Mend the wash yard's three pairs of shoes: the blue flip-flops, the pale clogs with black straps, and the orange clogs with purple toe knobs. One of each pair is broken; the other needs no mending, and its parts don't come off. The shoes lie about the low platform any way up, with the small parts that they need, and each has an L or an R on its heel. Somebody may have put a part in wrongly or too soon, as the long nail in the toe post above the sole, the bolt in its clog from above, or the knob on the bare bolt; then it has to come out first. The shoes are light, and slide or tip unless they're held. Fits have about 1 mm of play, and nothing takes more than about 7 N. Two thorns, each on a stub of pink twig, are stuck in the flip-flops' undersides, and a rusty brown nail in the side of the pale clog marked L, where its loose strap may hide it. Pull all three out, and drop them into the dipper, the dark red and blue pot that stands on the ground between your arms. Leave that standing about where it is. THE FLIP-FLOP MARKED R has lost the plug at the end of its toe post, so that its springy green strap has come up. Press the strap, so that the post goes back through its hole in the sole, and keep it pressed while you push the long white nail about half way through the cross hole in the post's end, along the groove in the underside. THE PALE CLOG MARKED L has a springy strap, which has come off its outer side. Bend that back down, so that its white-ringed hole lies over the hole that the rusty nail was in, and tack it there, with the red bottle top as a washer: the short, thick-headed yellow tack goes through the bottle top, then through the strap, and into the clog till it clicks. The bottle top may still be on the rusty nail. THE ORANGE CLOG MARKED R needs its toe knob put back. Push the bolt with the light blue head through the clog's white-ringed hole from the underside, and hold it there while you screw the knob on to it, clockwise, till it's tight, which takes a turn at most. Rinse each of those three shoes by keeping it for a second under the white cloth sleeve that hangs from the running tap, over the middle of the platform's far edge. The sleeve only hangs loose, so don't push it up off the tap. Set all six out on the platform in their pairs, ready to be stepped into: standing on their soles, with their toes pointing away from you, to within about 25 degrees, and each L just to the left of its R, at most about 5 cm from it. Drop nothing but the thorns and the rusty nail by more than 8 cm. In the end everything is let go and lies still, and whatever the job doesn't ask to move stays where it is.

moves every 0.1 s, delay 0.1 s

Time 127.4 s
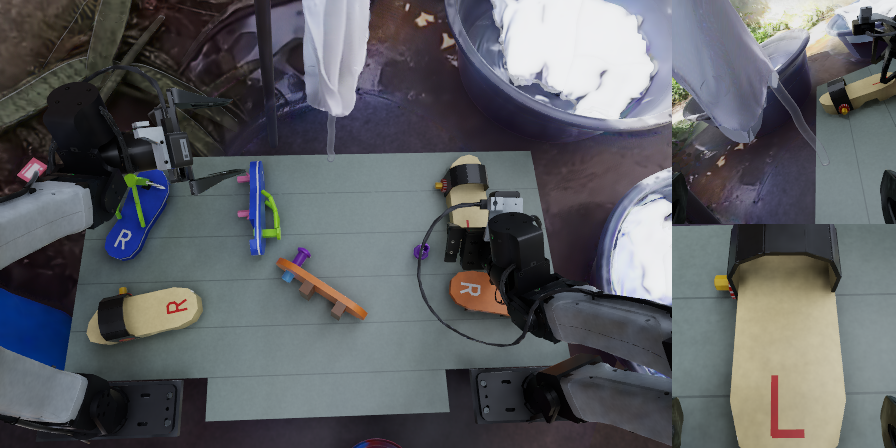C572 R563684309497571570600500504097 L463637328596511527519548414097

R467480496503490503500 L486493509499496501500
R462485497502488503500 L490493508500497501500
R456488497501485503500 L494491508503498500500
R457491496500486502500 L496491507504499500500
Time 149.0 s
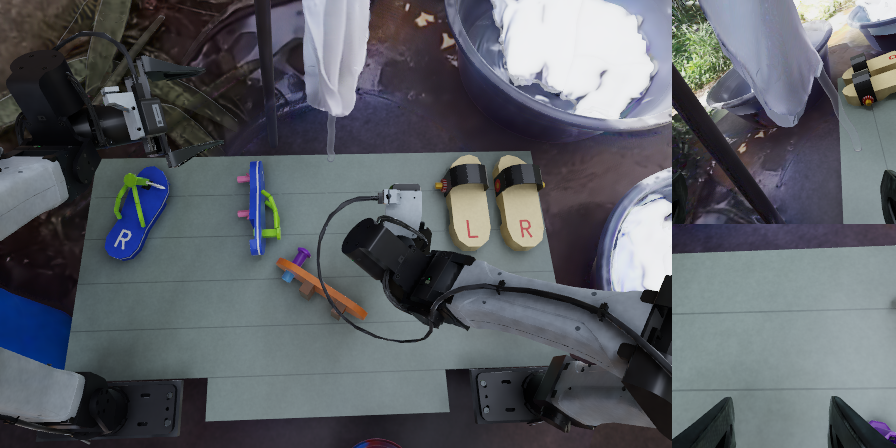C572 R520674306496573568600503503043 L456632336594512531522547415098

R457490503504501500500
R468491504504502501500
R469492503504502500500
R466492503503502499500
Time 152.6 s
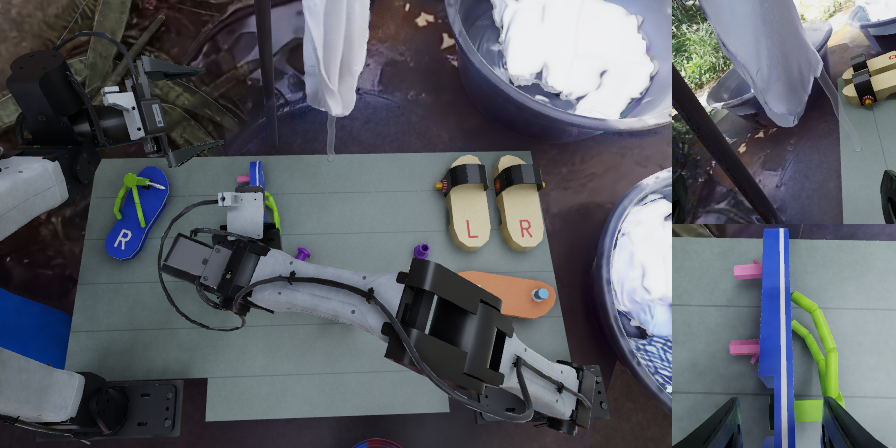C572 R465679306496573568600499507040 L456632336594512531522547415098

hold
hold
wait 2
R498505503499499500500
R496510507499498500500
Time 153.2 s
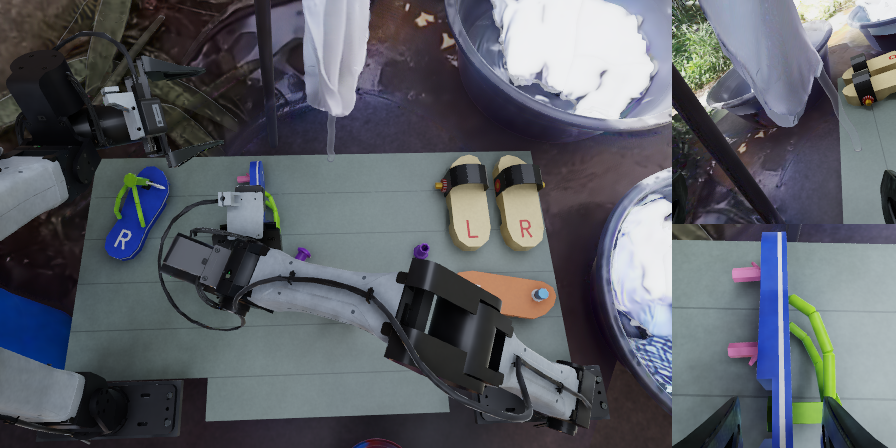C572 R465679307496573568600499507040 L456632336594512531522547415098

R494516511498497500500
R495518515
R498513513
R498510511
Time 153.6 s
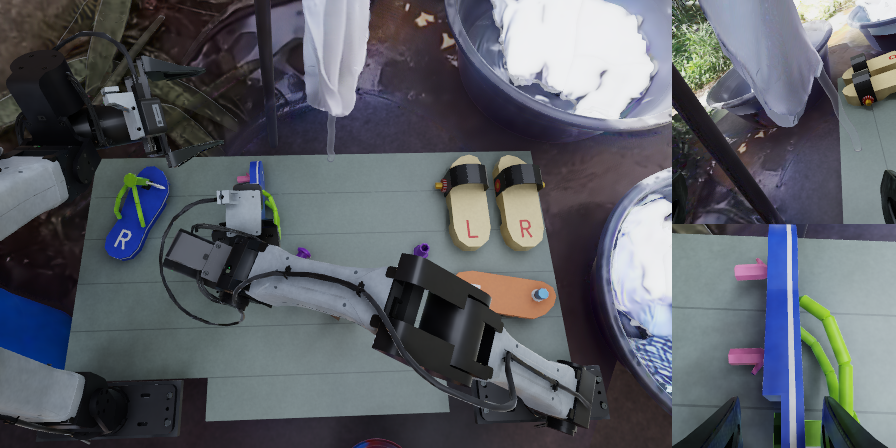C572 R465684310496574568600497508040 L456632336594512531522547415098

R496508509
R496508509499499502500
R498509508
R499507507
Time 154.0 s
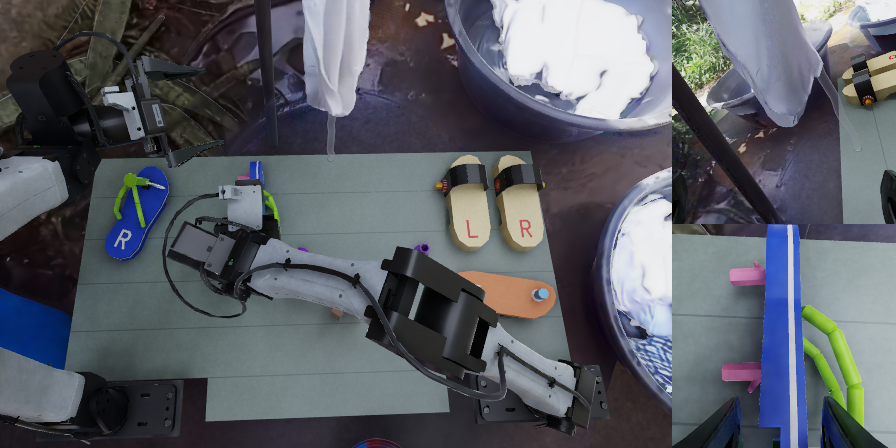C572 R464687313496573568600498508040 L456632336594512531522547415098

R498506506
R498506506499500502500
R498507507
R499506506
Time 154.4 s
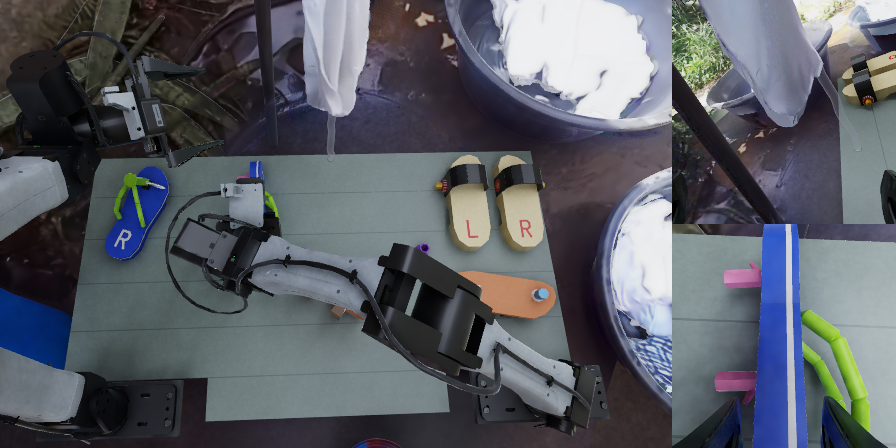C572 R464689314496573568600498508040 L456632336594512531522547415098

R499504504
R498501503
R497501502
R497501502
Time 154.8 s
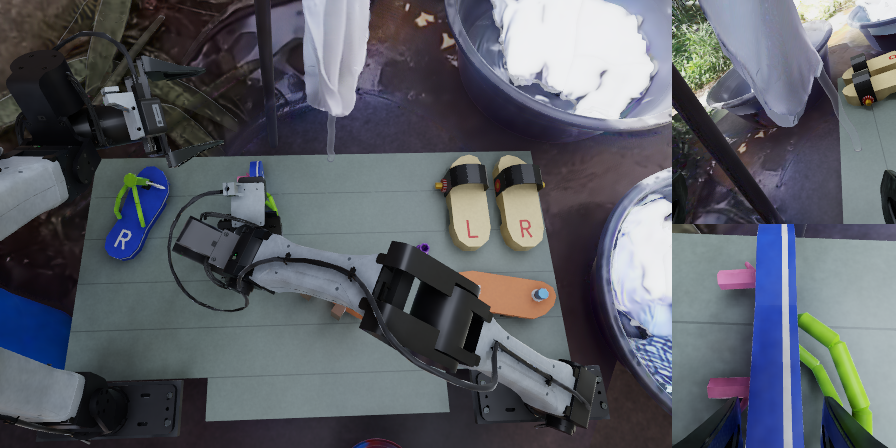C572 R464689315496573568600498508040 L456632336594512531522547415098

R498501502
R499501501
hold
hold
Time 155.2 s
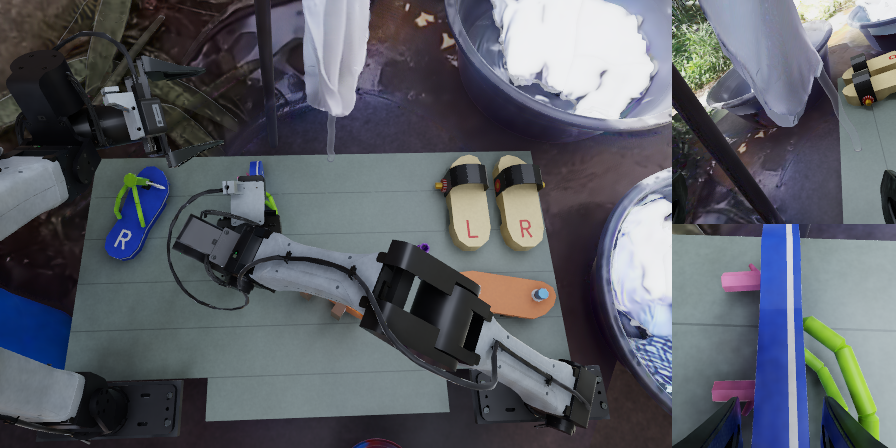C572 R464690315495574567600499508040 L456632336594512531522547415098

hold
R500500500500500500460
R500500500501500500460
R500500500500500500481
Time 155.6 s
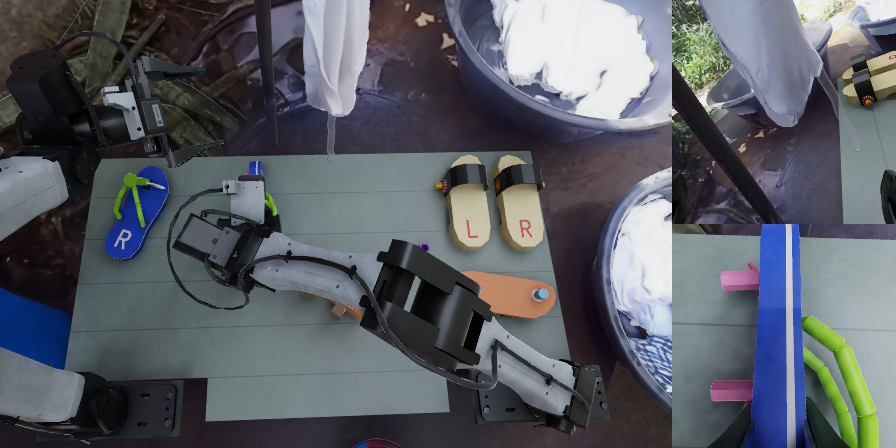C572 R463690315495574567600500508020 L456632336594512531522547415098

R500500500500500499481
R501500500500500499481
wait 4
R499487499500499501490 L500500500
R496475498499499502490 L500501500
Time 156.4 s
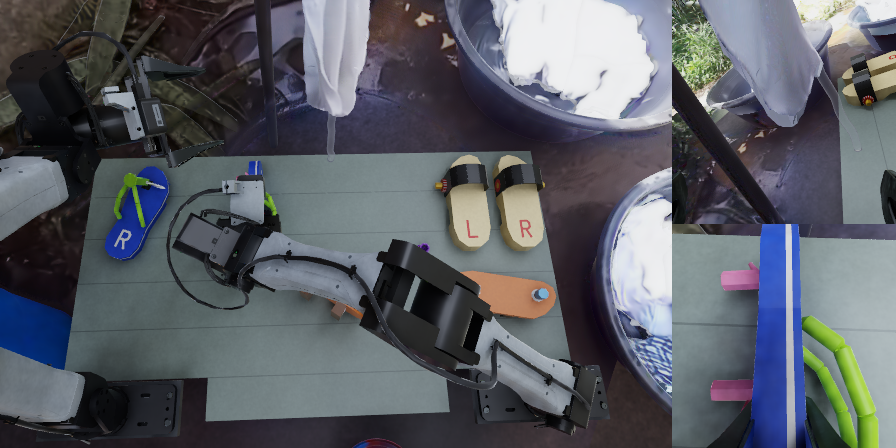C572 R463690315495574567600499509020 L456632336594512531522547415098

R504470492494495502490
R509466488490492503490 L500501501
R516456485488489506490 L503503498500498502500
R519448486488489510490 L505506495500497503500
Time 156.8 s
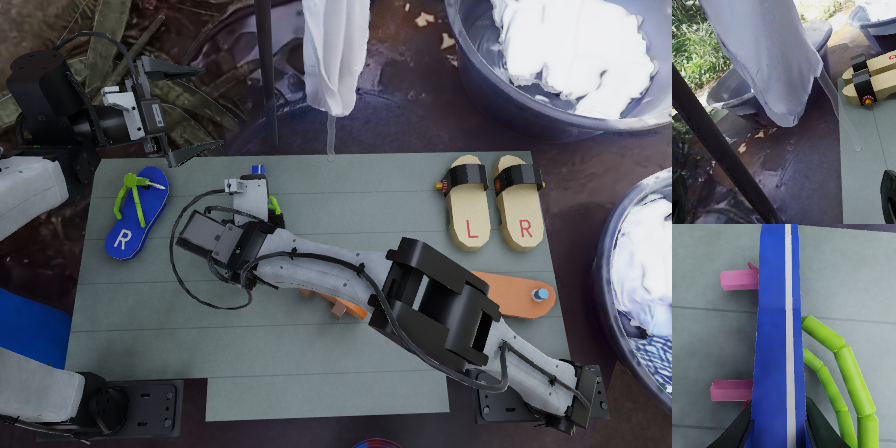C572 R468687312494581559599496514020 L456632336594512531523547415098

R516445489490490512490 L507507493500496504500
R517445488492489513490 L509509486501494505488
R520449485493489513490 L512509479501493507488
R524453482493488513490 L514506477502493508494
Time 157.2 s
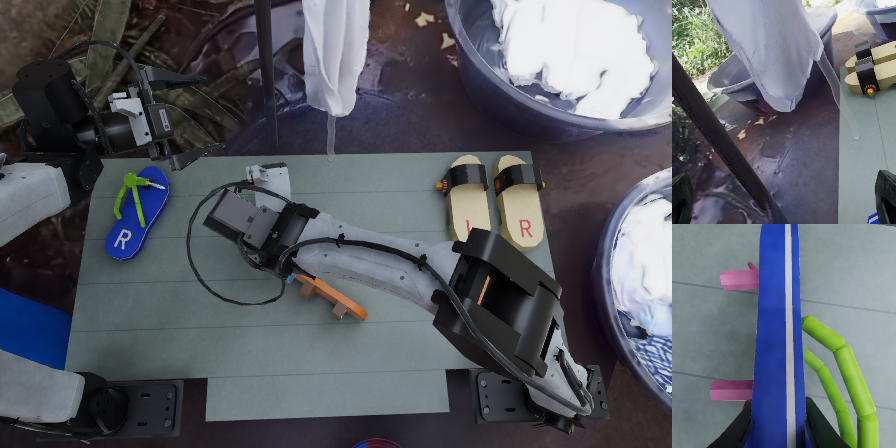C572 R476676308483586548597506523020 L457637334591517537526546415087

R526456480493488513490 L516506472502492509483
R527458477494487514490 L517511467501491510484
R526461475494487514490 L517513464499491510493
R526465472495487514490 L516513464500490510483
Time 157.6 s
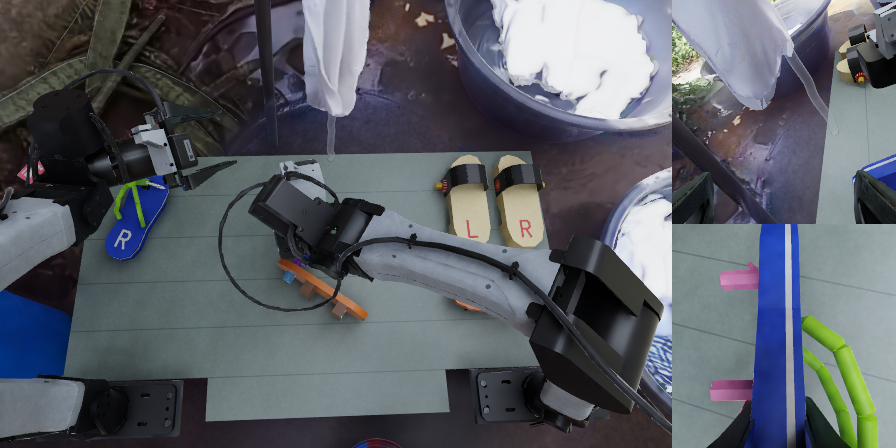C572 R487668303471588539593517531020 L462639324587525542527547416071

R526469471495486515490 L515514465500489510483
R527472470495486515490 L513515466499489510492
R527475468496486515490 L511517467498488510485
R526478466497486515490 L510518468499488509485
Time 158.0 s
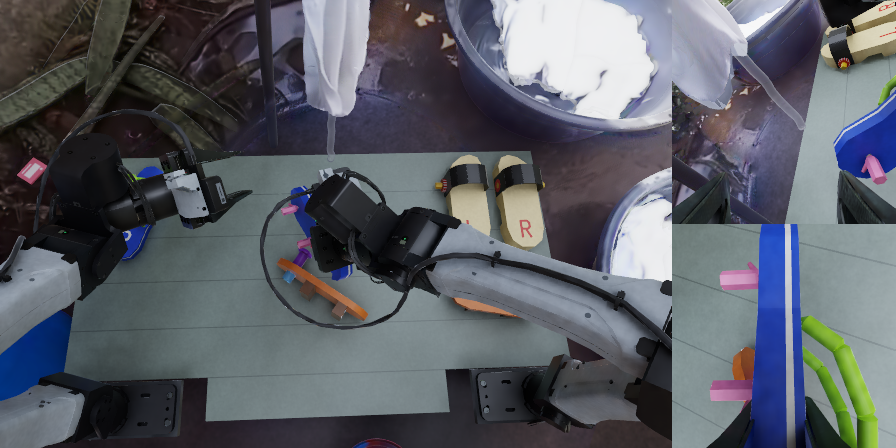C572 R498663295459586530587528539020 L468643312581534548527551418047

R525480465498486515490 L509518469499488509493
R523484470499488514490 L509520468499488508500
R521487473501490513490 L510521467499489507500
R519489476501492512490 L508521469499490506500
